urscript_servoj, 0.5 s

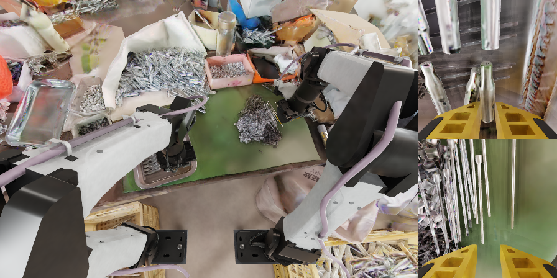R joints -14 118 87 -57 0 -34, 384 -265 38, 5 -1 -100, 34 -94 2, 19. L joints -18 89 48 -50 0 -36, 224 97 25, -2 1 -100, 30 -95 -2, 11. Camera 56 7 550, 44 0 -90, 0 -100 0
servoj([-0.2469, 2.0545, 1.5221, -0.9936, 0.0055, -0.5898]) # right
rq_move(204) # right
servoj([-0.3225, 1.5517, 0.8381, -0.8782, 0.0015, -0.6246]) # left
rq_move(224) # left

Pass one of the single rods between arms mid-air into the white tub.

servoj([-0.2498, 2.0978, 1.5155, -0.9900, 0.0061, -0.5926]) # right
rq_move(205) # right
servoj([-0.3224, 1.4904, 0.9808, -1.0860, 0.0010, -0.6237]) # left
rq_move(183) # left
